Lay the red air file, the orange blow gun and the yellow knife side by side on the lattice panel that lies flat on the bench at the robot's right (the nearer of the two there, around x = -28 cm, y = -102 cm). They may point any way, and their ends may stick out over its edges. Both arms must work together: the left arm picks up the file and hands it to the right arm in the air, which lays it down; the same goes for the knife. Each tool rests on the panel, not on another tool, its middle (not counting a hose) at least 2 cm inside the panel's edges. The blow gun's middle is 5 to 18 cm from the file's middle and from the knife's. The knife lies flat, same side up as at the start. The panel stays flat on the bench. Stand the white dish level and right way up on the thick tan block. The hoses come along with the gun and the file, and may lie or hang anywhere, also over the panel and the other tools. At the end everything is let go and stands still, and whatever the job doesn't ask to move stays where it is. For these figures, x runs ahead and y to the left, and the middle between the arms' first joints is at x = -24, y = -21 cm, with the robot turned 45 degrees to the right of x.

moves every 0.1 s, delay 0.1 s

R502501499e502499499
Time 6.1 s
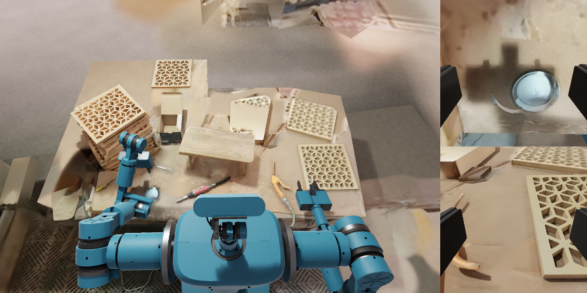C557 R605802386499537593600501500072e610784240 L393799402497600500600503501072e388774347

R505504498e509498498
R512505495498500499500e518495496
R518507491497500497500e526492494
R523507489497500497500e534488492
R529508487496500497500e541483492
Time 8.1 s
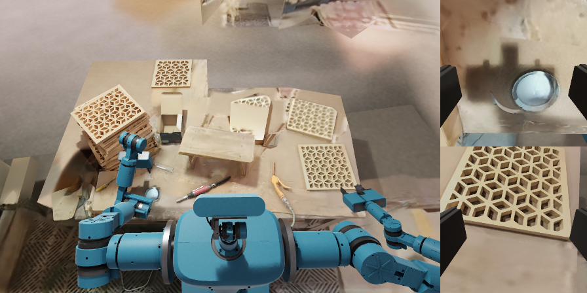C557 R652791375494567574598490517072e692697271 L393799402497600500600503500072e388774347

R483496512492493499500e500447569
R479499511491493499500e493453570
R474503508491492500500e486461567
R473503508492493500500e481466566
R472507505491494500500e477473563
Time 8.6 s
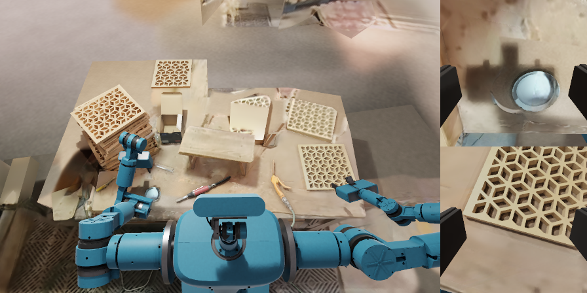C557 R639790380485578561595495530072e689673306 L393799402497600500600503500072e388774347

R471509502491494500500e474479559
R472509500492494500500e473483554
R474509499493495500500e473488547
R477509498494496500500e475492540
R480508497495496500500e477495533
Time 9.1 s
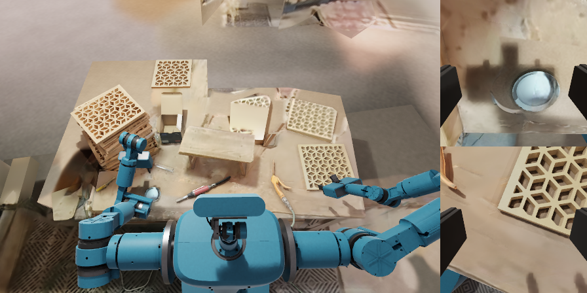C557 R625795379479585548593502537072e677664331 L393799402497600500600503500072e388774347

R484507497496497500500e481496526
R489505498497498500500e486498519
R495503499e492498510
Re497499504
R502501501
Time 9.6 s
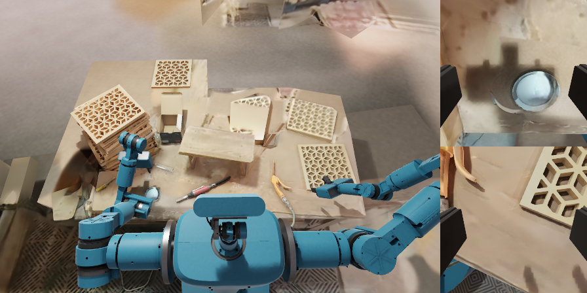C557 R618797377477588542591505540072e669663342 L393799402497600500600503500072e388774347

R502500502
R502500502
R502500502
R502500502
hold
R500501501e495499505
R496505504499500498500e485500518
R490510507499501497500e472503533
R482515508500501497500e457508547
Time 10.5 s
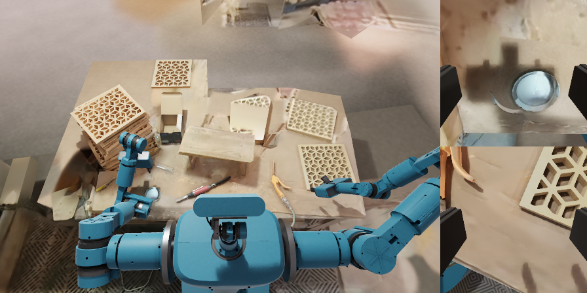C557 R616799380479588543592503539072e660664350 L393799402497600500600503500072e388774347

R474519507500500497500e444514553
R467522506500499497500e434521554
R460524503501498498500e427528551
R452525499502497500500e422534544
R449524494502496501500e423537534
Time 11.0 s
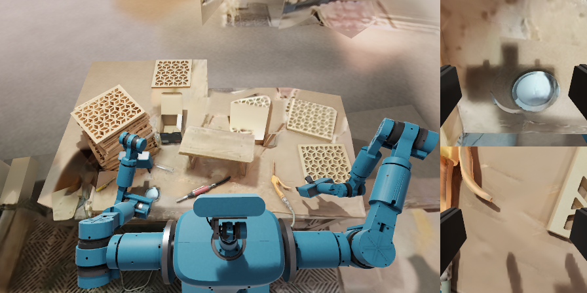C557 R598811383483588545592498539072e629675374 L393799402497600500600503500072e388774347

R450521491502495502500e428535524
R454516489502496503500e438531514
R463511489501497503500e453524507
R476507493501497502500e472514503
R491503497e490506501
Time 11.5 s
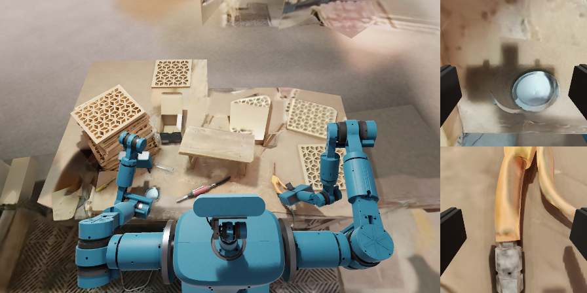C557 R579818379477585547590500544072e601688383 L393799402497600500600503500072e388774347

R497501498
hold
hold
hold
R498504501500502501478
R498508502499504501478
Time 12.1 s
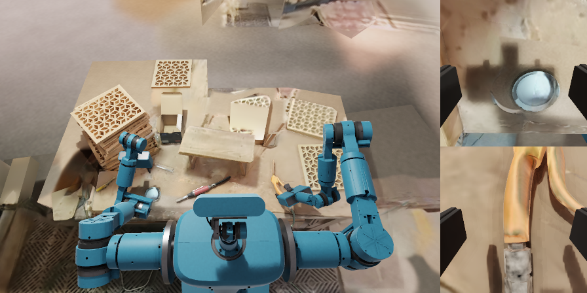C557 R578819379477585547590500544067e599690383 L393799402497600500600503500072e388774347

R498510502499503500489
R498511502
R498511502
R499511502
R499510501
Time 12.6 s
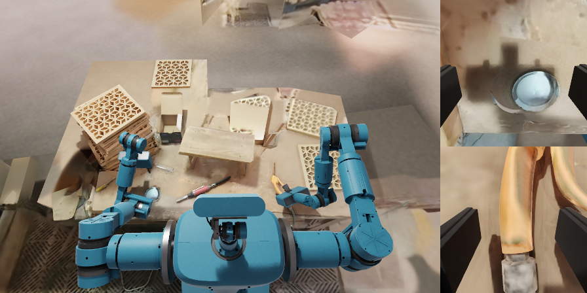C557 R577824380478585548591501541052e598695384 L393799402497600500600503500072e388774347

R499508501
R499506501
R499505501
R499503501500500500460
R500501500500500500460
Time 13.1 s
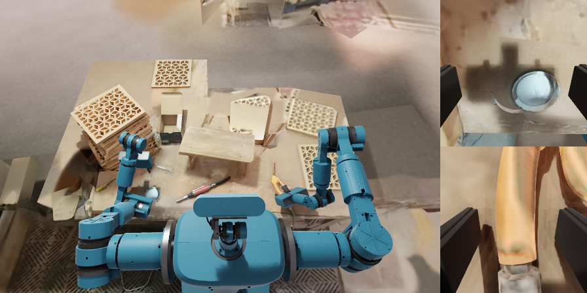C557 R577828381478585547591500541038e597698384 L393799402497600500600503500072e388774347

R500500500500500500462
R499500500500500500475
R499500500500500501475
R500500500500500501475
R503494502e499494500
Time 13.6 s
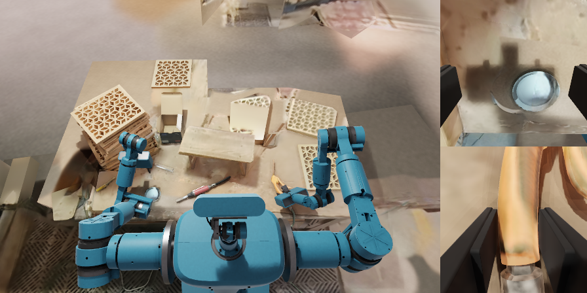C557 R577828381478585548591501541026e597698384 L393799402497600500600503500072e388774347

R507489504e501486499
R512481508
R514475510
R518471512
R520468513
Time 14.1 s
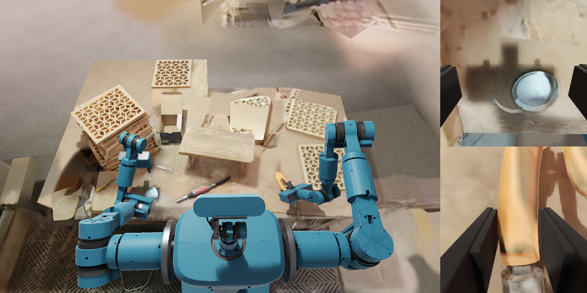C557 R583818384478586547591501541020e602686382 L393799402497600500600503500072e388774347

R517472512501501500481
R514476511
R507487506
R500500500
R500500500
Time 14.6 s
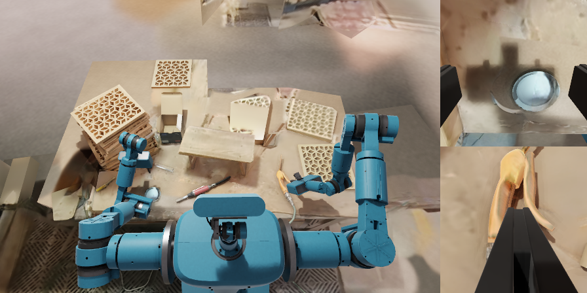C557 R588808388478585548592501540000e609673379 L393799402497600500600503500072e388774347

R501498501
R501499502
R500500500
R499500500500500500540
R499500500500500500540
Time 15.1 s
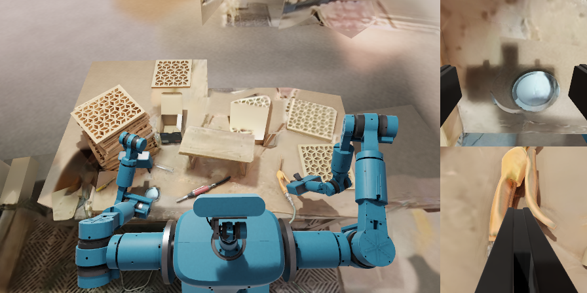C557 R588808388478585548592501540005e609673379 L393799402497600500600503500072e388774347

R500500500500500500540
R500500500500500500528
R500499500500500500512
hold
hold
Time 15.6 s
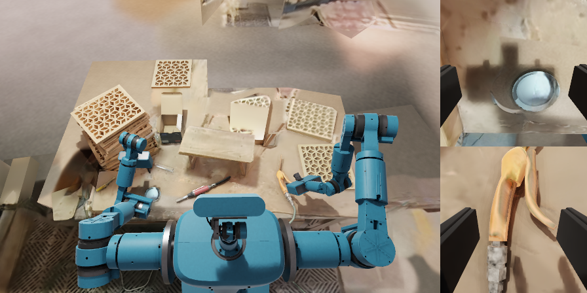C557 R589808388478585548592501540054e606675380 L393799402497600500600503500072e388774347

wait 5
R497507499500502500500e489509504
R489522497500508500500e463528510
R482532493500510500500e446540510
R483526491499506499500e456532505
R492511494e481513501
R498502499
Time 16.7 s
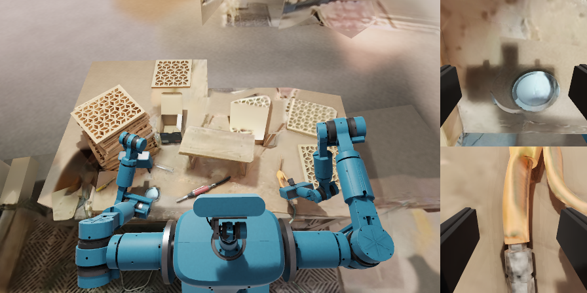C557 R583819386485586549596500528054e591686382 L393799402497600500600503500072e388774347

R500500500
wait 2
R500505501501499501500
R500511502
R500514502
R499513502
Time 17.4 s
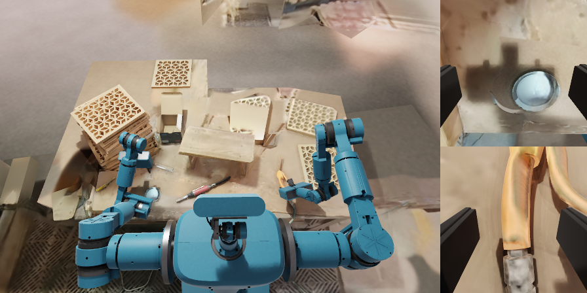C557 R583822387484585551596500529054e591690383 L393799402497600500600503500072e388774347

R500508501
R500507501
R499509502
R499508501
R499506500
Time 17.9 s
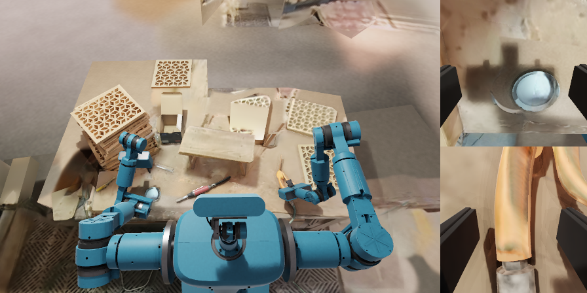C557 R583827388484585551596500529054e591694383 L393799402497600500600503500072e388774347

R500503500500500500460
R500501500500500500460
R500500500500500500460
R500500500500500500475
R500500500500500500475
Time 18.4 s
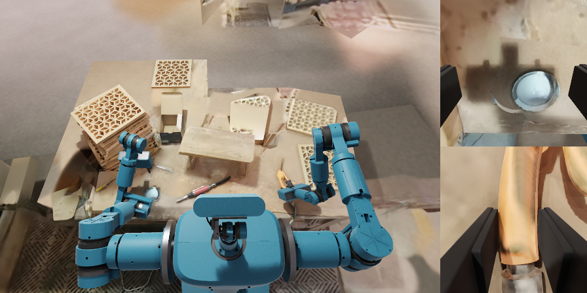C557 R583827388484585551596501529026e591694383 L393799402497600500600503500072e388774347

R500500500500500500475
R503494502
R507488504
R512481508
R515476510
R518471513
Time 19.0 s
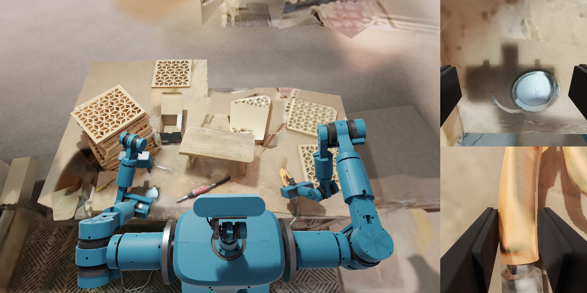C557 R587821390484585550596501529026e596686382 L393799402497600500600503500072e388774347

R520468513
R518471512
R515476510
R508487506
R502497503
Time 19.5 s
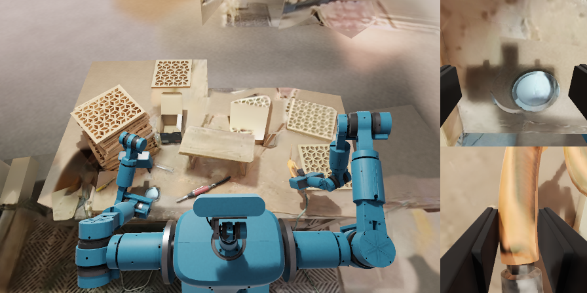C557 R595807396484585550596500529026e603671379 L393799402497600500600503500072e388774347

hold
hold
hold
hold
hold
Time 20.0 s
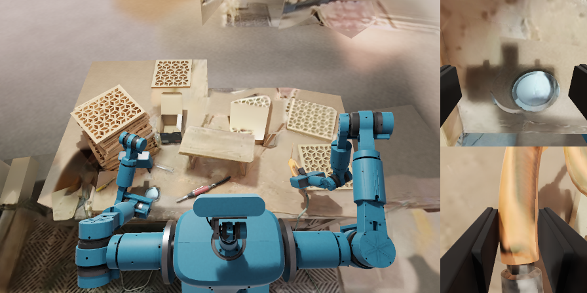C557 R595808396485585550596500529026e604670378 L393799402497600500600503500072e388774347

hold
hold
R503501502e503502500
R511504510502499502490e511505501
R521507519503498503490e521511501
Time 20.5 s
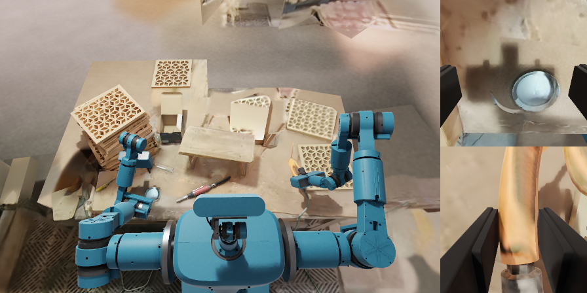C557 R597808398482584551595502530026e608672378 L393799402497600500600503500072e388774347

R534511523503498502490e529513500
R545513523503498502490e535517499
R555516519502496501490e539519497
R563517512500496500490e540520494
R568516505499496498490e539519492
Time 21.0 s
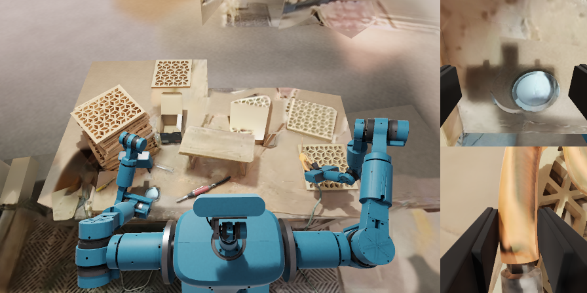C557 R618815408477581553594504535026e622679378 L393799402497600500600503500072e388774347

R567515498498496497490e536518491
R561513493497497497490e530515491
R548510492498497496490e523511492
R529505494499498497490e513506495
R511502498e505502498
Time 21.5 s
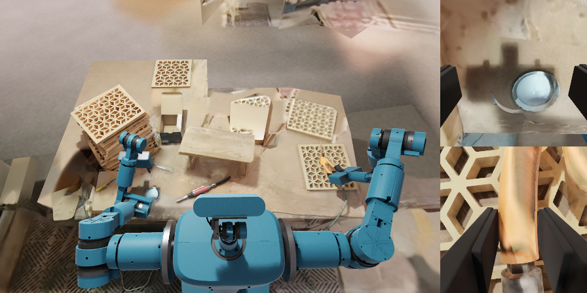C557 R649821407478585549591500541026e638687374 L393799402497600500600503500072e388774347

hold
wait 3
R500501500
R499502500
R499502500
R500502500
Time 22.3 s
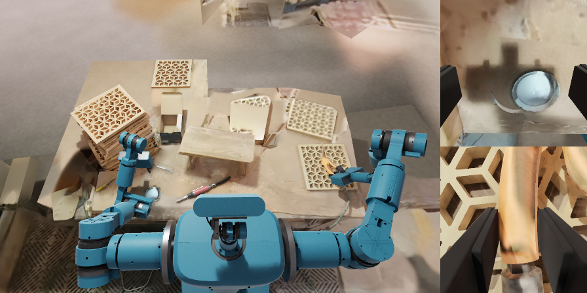C557 R650822406478585548591500541026e639688374 L393799402497600500600503500072e388774347

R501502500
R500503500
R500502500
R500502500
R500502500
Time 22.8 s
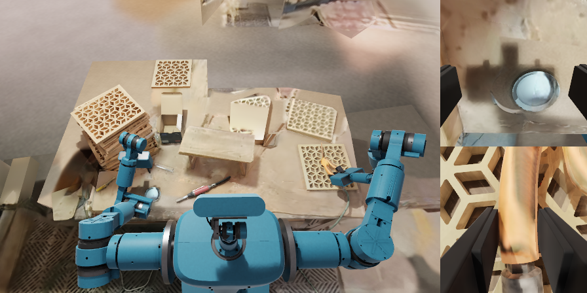C557 R650823406478585548591500541026e639689374 L393799402497600500600503500072e388774347

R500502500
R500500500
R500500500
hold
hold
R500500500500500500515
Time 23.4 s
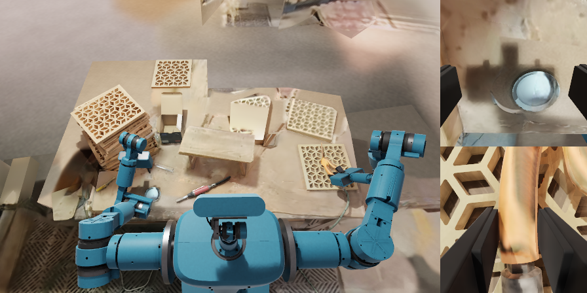C557 R650824406478585548591500542026e639689374 L393799402497600500600503500072e388774347

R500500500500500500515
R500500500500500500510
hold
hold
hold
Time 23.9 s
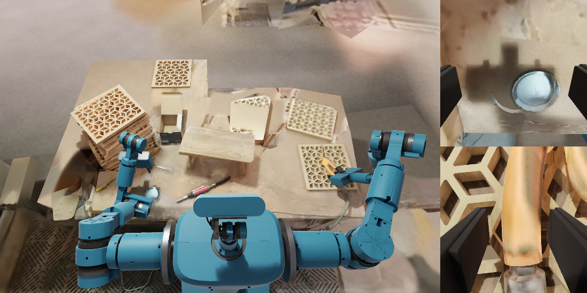C557 R650824406478585548591500542040e639687373 L393799402497600500600503500072e388774347

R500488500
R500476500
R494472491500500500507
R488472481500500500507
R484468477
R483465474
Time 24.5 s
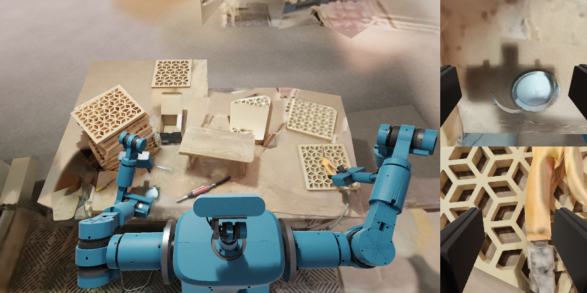C557 R646811400477585548591501542046e639676371 L393799402497600500600503500072e388774347

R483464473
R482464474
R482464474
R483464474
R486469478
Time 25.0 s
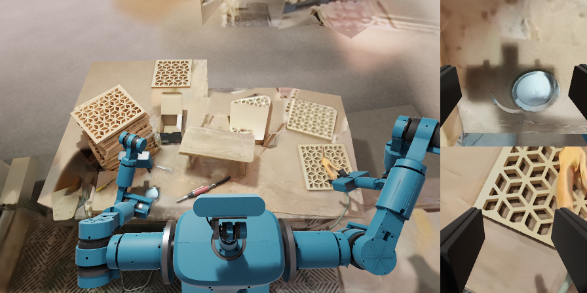C557 R636792385477585548591501542046e638656363 L393799402497600500600503500072e388774347

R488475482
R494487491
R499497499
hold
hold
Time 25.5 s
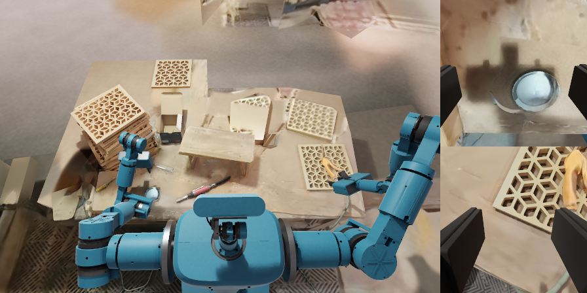C557 R632784379477585548591501541046e636647357 L393799402497600500600503501072e388774347

L499500500e500500500
L496501500500501500500e498500500
L492502499499503499500e497500499
L488502499499504498500e496499499
L484502499499505498500e494499499
L481503498498506497500e492499498
L478504497498506497500e491499498
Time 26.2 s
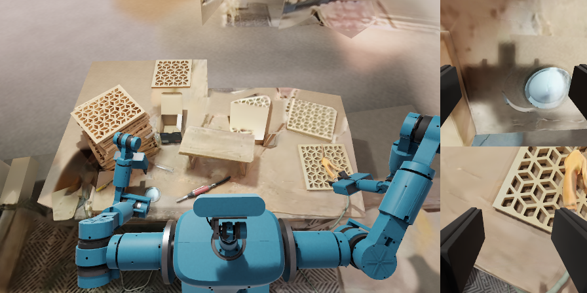C557 R632784379477585548591501541046e636647357 L387801401500600498600500492072e386774346

L475503496499507496500e491499497
L474504495499508495500e490499496
L473504495500509495500e489499496
L471504494501509494500e489499496
L470504493501509494500e488498496
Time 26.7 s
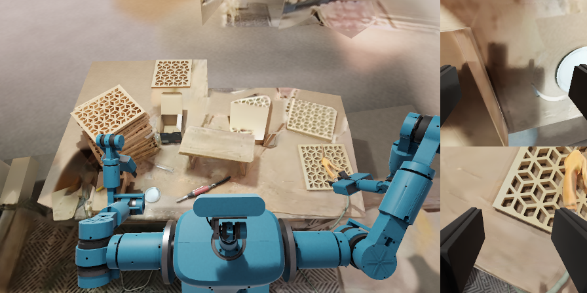C557 R632784379477585548591501541046e636647357 L371803398510599497596490474072e380773344

L470504492502510494500e488498496
L471504491503511493500e488498495
L472503490504511493500e488498495
L471503490506510493500e489498495
L473503490507510493500e490498495
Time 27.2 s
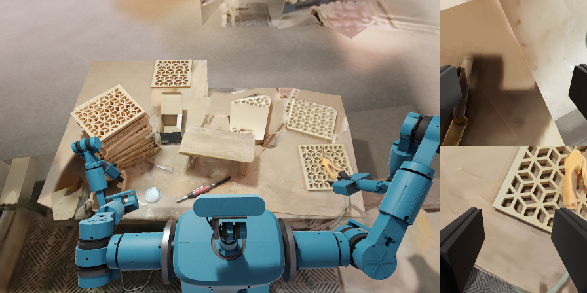C557 R632784379477585548591501541046e636647357 L357805394521598499587481454072e374772342

L474503489507510493500e489497496
L475502490508510493500e489497496
L477502490509510494500e490497496
L479502490510509495500e491498496
L481501491510508495500e492498496
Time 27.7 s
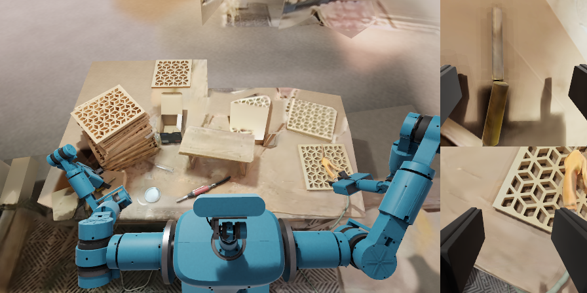C557 R632784379477585548591501541046e636647357 L343807387535593511571481432072e368771339

L483501492510508496500e492498496
L484500493511507497500e493498497
L486500493510507497500e494498497
L488500494509506498500e494498498
L490500495508505499500e496499498
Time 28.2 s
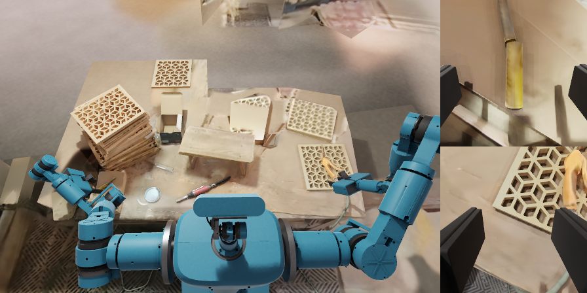C557 R632784379477585548591501541046e636647357 L335807384542588522560491420072e365770338

L492500496507504499500e496499498
L493500497506503499500e497499498
L495500498505502500500e498499499
L497500499e499500500
Le499499500
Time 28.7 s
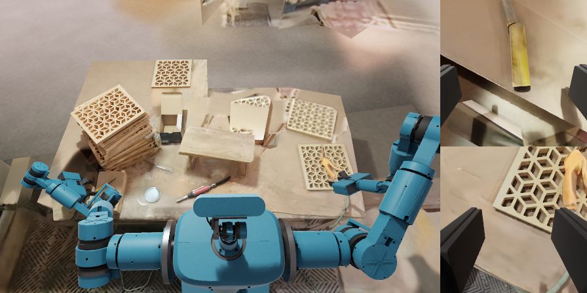C557 R632784379477585548591501541046e636647357 L332807382544585529554500416072e364770337

hold
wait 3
L504505501500498500500e506504500
L512515503500494500500e518511498
L514517503500494499500e520512497
L507508501e509506499
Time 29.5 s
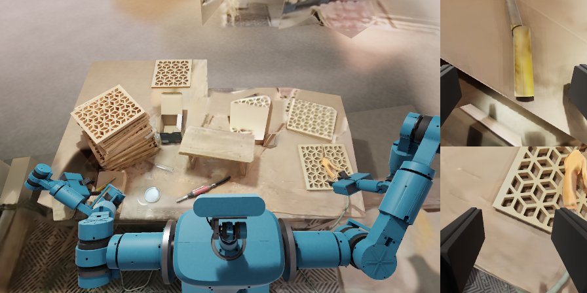C557 R632784379477585548591501541046e636647357 L335811384543584532559501420072e367772337

hold
hold
hold
hold
L500501499500500500470
L500502498500500500470
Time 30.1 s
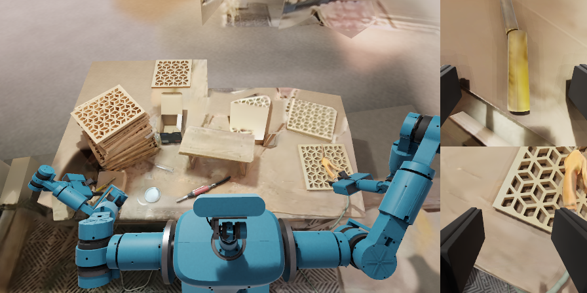C557 R632784379477585548591501541046e636647357 L336811384543584532560500420066e369773337

L499502499500500500482
L499502499500500500495
hold
L500502499
L499502499
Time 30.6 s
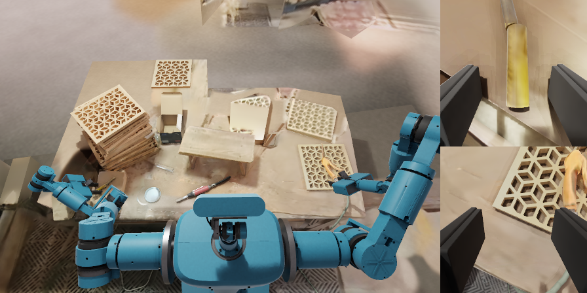C557 R632784379477585548591501541046e636647357 L335812383543584532560500420045e369773336

L499502498
L499502498
hold
L500502500
L500502500
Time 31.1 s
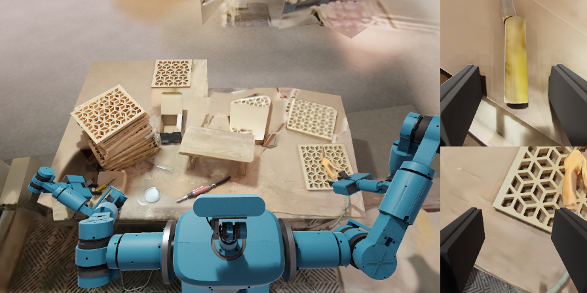C557 R632784379477585548591501541046e636647357 L335813383543584533560500420044e369773336

L500500500
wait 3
L500500500
L500499500
L500499500500500500460
L500500500500500500460
L500500500500500500469
L500499500500500500485
L500499500500500500486
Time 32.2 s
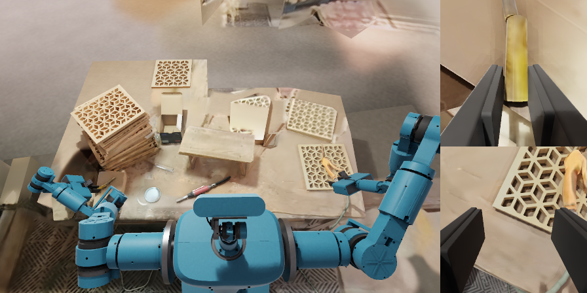C557 R632784379477585548591501541046e636647357 L334813383542584533560501420015e369773336

L500500500500500500486
L500500500500500500486
L504493499
L508487498
L515479497
L519472496
L517473497
L516476497
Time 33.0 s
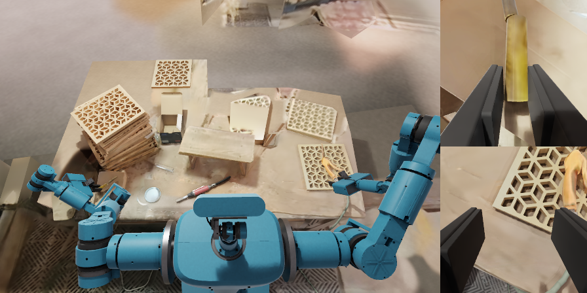C557 R632784379477585548591501541046e636647357 L342802380542585532560500420015e373773339

L509487499
L502497501
hold
hold
L502501502500501500490e501501499
L509502506500504502490e502505495
